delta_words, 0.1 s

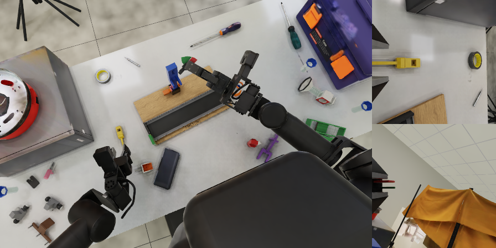R 13 581 284, -87 -32 37, -11 87 49, 18. L -253 812 55, -22 71 67, 95 0 31, 37. Camera 893, 0 98 19, 100 0 0

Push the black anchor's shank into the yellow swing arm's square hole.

R right 0 close 18 L left 3 down 11 away 10 open 1
